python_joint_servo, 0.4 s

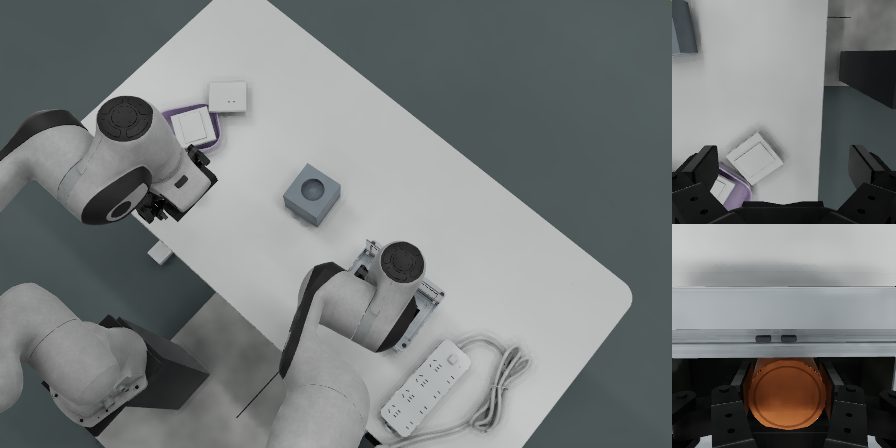R joints 0 -1 15 -138 3 137 144, 465 -116 89, -1 3 -100, -6 100 3, 43. L joints 0 -43 0 -140 1 98 44, 330 252 315, 1 2 -100, -100 0 -1, 85. Camera 224 -202 1424, 21 18 -96, 66 -75 0
right.servo_j([0.003, -0.023, 0.269, -2.413, 0.055, 2.383, 2.521])
right.gripper.move(0.043)
left.servo_j([-0.007, -0.742, -0.001, -2.447, 0.014, 1.716, 0.776])
left.gripper.move(0.085)

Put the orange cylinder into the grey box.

right.servo_j([0.002, 0.007, 0.268, -2.436, -0.004, 2.438, 2.558])
right.gripper.move(0.003)
